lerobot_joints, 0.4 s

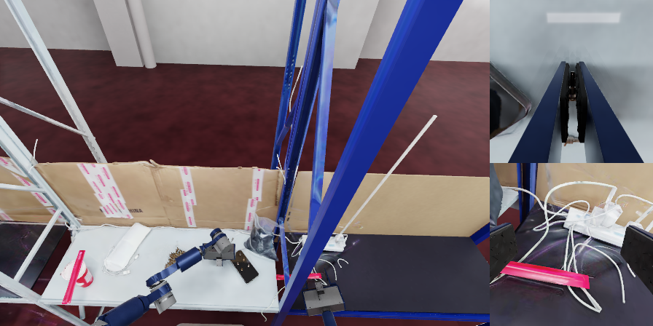R joints -138 69 119 -144 33 34 -15, 388 -400 127, 93 -1 -37, 10 -96 27, 86. L joints -135 -117 142 -41 -22 86 127, 480 41 13, 0 -3 -100, 0 100 -3, 4. Camera -43 -56 1281, 70 -1 -71, 1 -100 2
{"right_j1.pos": -137.9, "right_j2.pos": 69.5, "right_j3.pos": 119.5, "right_j4.pos": -144.4, "right_j5.pos": 33.0, "right_j6.pos": 33.6, "right_j7.pos": -14.6, "right_grip.pos": 100, "left_j1.pos": -134.8, "left_j2.pos": -116.5, "left_j3.pos": 141.6, "left_j4.pos": -40.6, "left_j5.pos": -21.7, "left_j6.pos": 86.4, "left_j7.pos": 127.3, "left_grip.pos": 5}

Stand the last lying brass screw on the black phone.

{"right_j1.pos": -137.9, "right_j2.pos": 69.5, "right_j3.pos": 119.5, "right_j4.pos": -144.4, "right_j5.pos": 33.0, "right_j6.pos": 33.6, "right_j7.pos": -14.6, "right_grip.pos": 100, "left_j1.pos": -135.1, "left_j2.pos": -116.4, "left_j3.pos": 141.5, "left_j4.pos": -41.7, "left_j5.pos": -21.9, "left_j6.pos": 87.5, "left_j7.pos": 127.1, "left_grip.pos": 0}
